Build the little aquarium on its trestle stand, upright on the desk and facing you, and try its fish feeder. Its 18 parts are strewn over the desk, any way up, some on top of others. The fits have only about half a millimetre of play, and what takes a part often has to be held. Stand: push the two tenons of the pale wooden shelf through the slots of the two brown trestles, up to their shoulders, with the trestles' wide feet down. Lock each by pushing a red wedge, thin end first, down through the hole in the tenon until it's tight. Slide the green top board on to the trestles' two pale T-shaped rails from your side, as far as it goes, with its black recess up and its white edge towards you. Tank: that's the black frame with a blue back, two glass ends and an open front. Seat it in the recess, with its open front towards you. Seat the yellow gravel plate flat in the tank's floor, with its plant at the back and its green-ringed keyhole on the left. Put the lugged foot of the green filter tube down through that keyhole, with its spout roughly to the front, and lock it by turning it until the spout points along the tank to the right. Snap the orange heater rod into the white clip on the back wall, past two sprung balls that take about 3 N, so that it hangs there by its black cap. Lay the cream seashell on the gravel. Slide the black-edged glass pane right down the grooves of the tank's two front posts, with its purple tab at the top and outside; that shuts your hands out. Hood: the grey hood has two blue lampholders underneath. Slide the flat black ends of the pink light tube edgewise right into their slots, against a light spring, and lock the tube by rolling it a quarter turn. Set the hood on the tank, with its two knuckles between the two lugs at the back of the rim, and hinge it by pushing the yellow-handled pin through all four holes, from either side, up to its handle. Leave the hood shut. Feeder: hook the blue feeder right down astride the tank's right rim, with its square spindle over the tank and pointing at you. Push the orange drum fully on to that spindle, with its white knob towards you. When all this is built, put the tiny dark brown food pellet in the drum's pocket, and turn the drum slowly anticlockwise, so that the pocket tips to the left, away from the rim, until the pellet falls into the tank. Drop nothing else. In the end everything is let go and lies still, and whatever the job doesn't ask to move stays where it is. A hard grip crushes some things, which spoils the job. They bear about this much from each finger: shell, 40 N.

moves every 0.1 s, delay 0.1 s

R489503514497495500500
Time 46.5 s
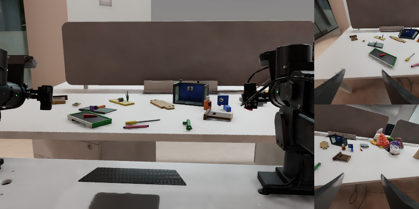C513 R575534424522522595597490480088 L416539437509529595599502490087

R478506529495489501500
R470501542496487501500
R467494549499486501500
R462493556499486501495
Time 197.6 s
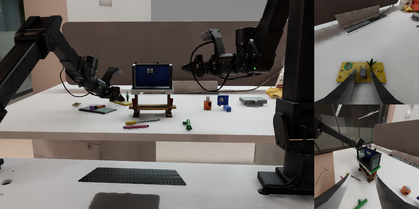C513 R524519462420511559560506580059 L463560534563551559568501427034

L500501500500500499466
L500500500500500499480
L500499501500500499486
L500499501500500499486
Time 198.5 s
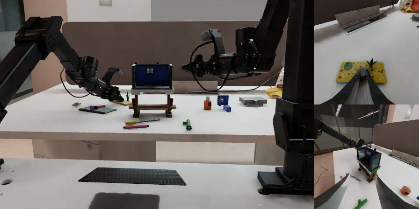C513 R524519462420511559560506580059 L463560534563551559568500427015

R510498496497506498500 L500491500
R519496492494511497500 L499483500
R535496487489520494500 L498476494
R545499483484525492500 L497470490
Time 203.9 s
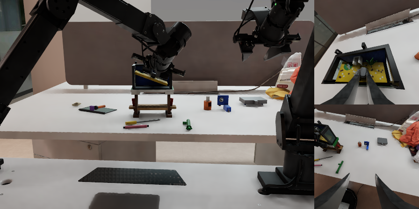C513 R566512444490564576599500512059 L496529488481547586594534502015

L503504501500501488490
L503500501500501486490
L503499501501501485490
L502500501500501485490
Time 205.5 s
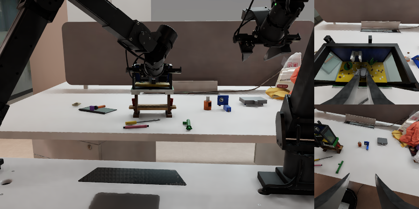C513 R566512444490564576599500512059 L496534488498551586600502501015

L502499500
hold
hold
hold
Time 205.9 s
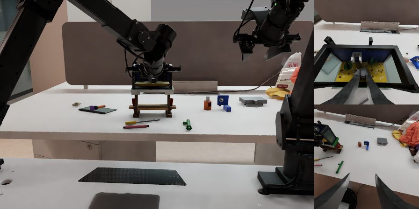C513 R566512444490564576599500512059 L496533488499551586600500501015

hold
L500501500
L500503500
L500504500
L500505500
L500506500
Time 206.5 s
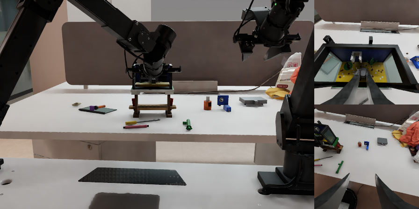C513 R566512444490564576599500512059 L496534488499551586600500501015

L500507500
L500507500
L500506501
L500506501
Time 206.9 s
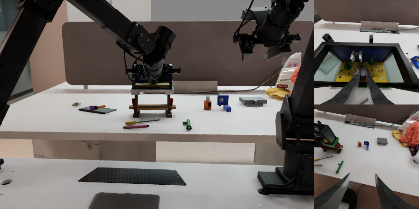C513 R566512444490564576599500512059 L496535488500551586600499501015

L500505500
L500505500
L500505500
L500504500
L500503500
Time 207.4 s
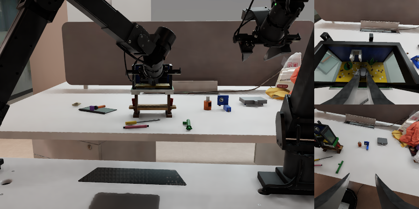C513 R566512444490564576599500512059 L496536488500551586600500501015

L499502500
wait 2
L500501500
L500500500
L500500500500500500514
L500500500500500500513
L500500500500500500510
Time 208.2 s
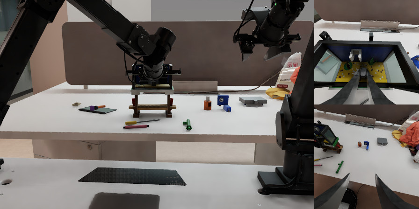C513 R566512444490564576599500512059 L496536488500551586600500501025

hold
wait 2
L500495492500501500500
L501491485500503500500
L499486477500503498500
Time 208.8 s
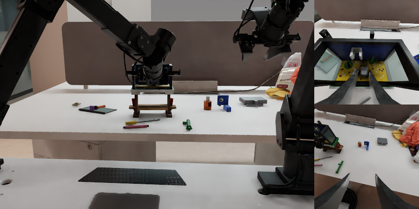C513 R566512444490564576599500512059 L496536486500551586600500500026

L497484473499503496500
L482491462494498487500
L470497453489494478500
L456504454483484470500
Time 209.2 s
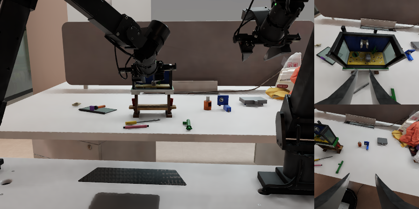C513 R566512444490564576599500512059 L489532472506556583599487501026

L450509459479477465500
L446514475477468464500
L445517489477461465500
L448518501478457467506
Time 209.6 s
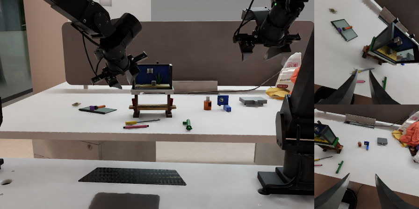C513 R566512444490564576599500512059 L472535463507570571582456536026

L450518506479455469506
L455516511481453471505
L458515515482451473500
L463516518483450474500
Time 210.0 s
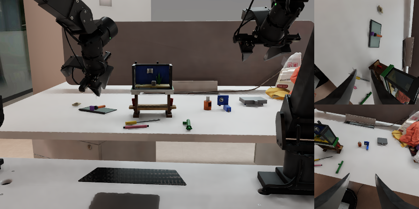C513 R566512444490564576599500512059 L451542467499586551518450585032

L466515521483450475500
L475513528484450475500
L480512533483450476500
L493511539483454478500
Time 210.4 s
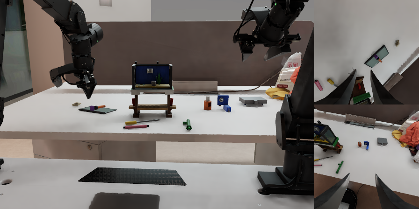C513 R566512444490564576599500512059 L440546480499594534449471581032

L502510541483458480500
L507512535485466485500
L507515526486472488500
L505516513490482493500
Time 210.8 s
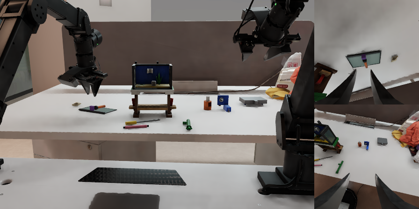C513 R566512444490564576599500512059 L442550498506598521415494552032

L504517503493490495500
L502512499496496498500
L502509498497498499500
L502505499
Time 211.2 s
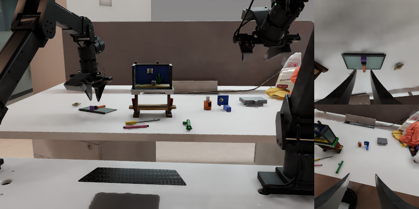C513 R566512444490564576599500512059 L443555499507598516411499545032

L502503498
L501501498
L501501497
L501501497
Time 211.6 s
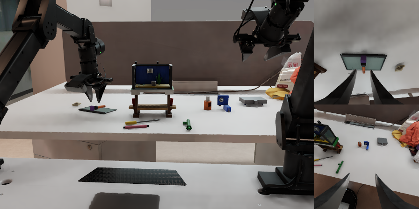C513 R566512444490564576599500512059 L443556500507598516410500544032

L501501497
L501501496
L501501497
L501501497
L500500498
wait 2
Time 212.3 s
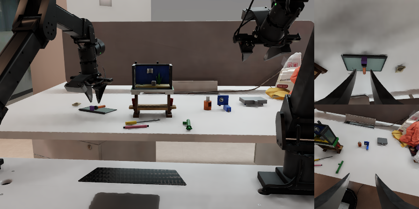C513 R566512444490564576599500512059 L443556499508599515410500544032

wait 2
L500503501
L500507501
L500509501
L500510502
L500507502
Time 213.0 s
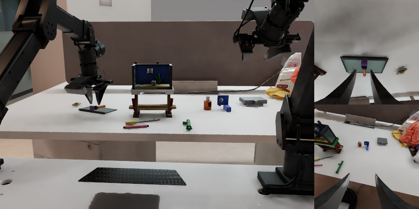C513 R566512444490564576599500512059 L443558499508599514410501544032

L501507502
L501508502
L501508502
L500506501
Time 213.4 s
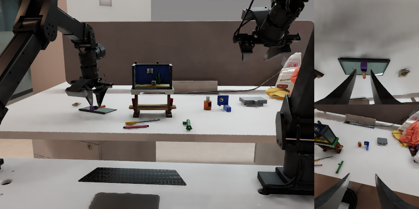C513 R566512444490564576599500512059 L443561500508599514410501544032

L500504501
L500502501501500500467
L500501501501500500467
L500500501501500500481
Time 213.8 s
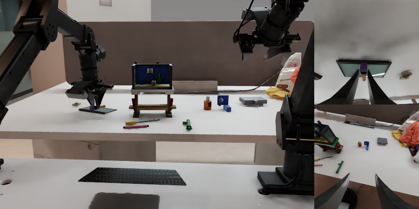C513 R566512444490564576599500512059 L443562500508599515410501544014

L500500501500500500487
L500500501500500500487
L500500500500500500487
hold
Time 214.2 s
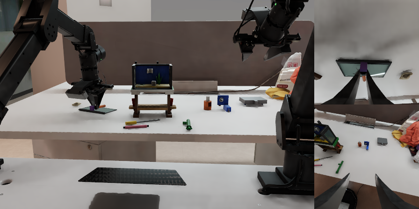C513 R566512444490564576599500512059 L443562500508599515410501544014

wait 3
R491502508498490500500 L501491500
R481504517495481499500 L501482500
R469506526495469500500 L501475498501502500490
R462507531495462501500 L500473495502504501490
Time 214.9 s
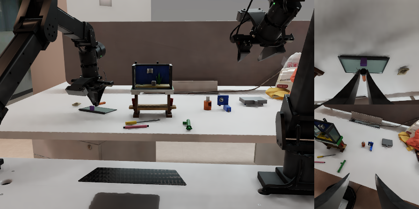C513 R563513449480567571596500527059 L443558500508598515410500544014

R454507536498455504516 L500456491508511504490
R450507538501452507516 L502440489514517506490
R447507538505452512512 L503429488517522508490
R446506537508453516500 L502428488518524509490
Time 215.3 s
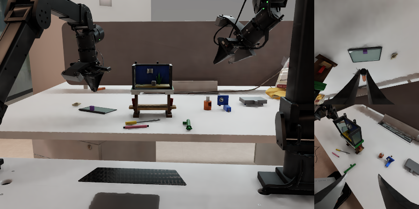C513 R545517468438565544563508578075 L444538496507596527419490558014

R447505535510458520500 L502429486519525512490
R450503532511463522500 L503429485519525514490
R456501525510471522500 L510430484521531519490
R461500520509476521500 L514433483522535524490
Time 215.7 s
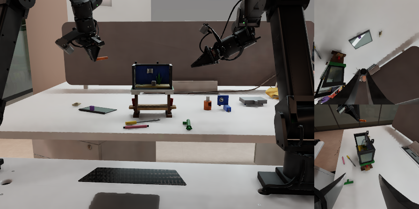C513 R527521483411543514518506598077 L446511490506588548445463575014

R471498513506484516500 L522444483523540530490
R478498506503489512500 L527455485523541533490
R485496502502493508500 L534470488522541537490
R489497499500496506500 L537478490522540539490
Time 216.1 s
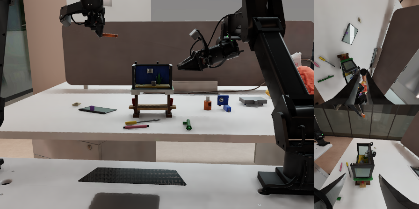C513 R517521488404529502501499600077 L456494483506574567506433574014

R493498497499498504500 L540489492522538542490
R495497497499498503500 L541494493523536543490
R497497497498499502500 L543501497525532544490
R498497497497499502500 L543505500526529545490
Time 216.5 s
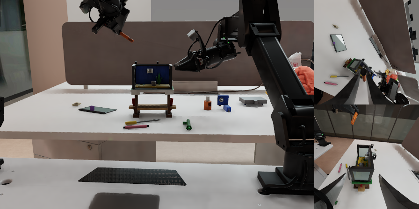C513 R516522489404527500500498600077 L472495479508559580570440538014

R499497497498500502500 L541518508526522544490
R499498496498500502500 L538529514526517542490
R499496497 L530536518521510535490
R499492498 L523531518518505528490
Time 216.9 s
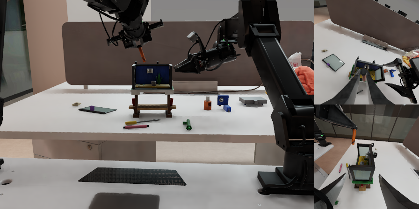C513 R516523488404527500500500600077 L487509482505540592598480503014

R499494498 L515520516515501519490
R500498499 L511515512511500514490
L506510508507499507490
L502509505505498502490
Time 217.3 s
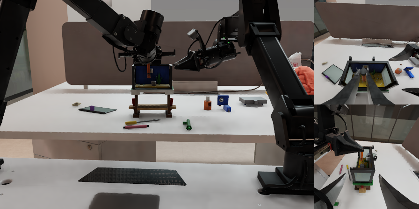C513 R516521488403526500500500600077 L492518487501529596600500499014

L501507503503498500490
L500505503
L500502502
L499501502
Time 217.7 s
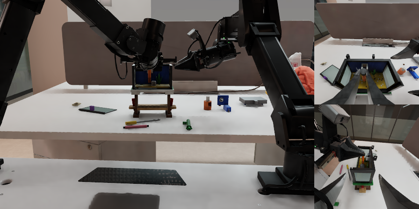C513 R516521488403526500500500600077 L492521488500528596600500500014

L499499502
L499498502
L499497502
L499497501
L499497501
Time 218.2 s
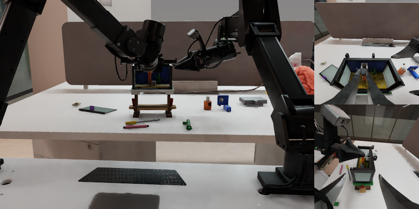C513 R516521488403526500500500600077 L493522488500527596600500500014

L499497501
hold
hold
hold
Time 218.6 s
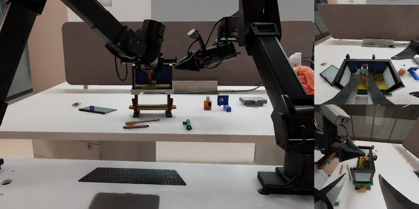C513 R516521488403526500500500600077 L492521488499526596600500501014

hold
R497500500
R494501499
R492501500
R492497500
R493497501
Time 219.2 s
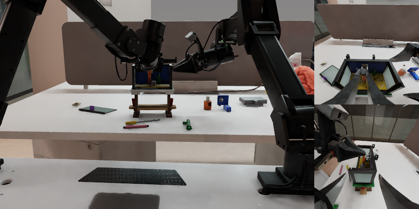C513 R514523488403525499499501600077 L492521488499526596600500501014

R493498501
R496498501
R497497500
R498496500
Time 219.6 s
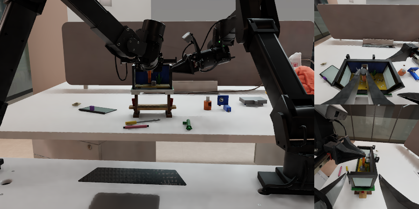C513 R511523488403525499499501600077 L492521488499526596600500501014

R499497501501500500460
R500497501501500500460
R501497500501500499460
R500498500501500500460
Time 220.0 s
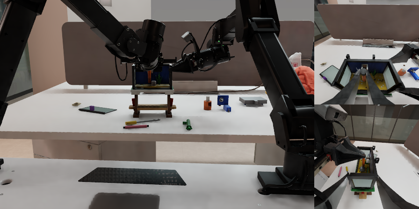C513 R511523488403525499499501600064 L492521488499526596600500501014

R500498500501500500460
hold
hold
hold
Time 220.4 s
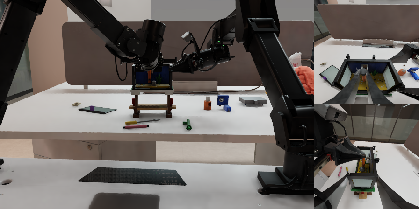C513 R511523488403525499499501600064 L492521488499526596600500501014

hold
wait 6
L500500501
L499499502
L500500503
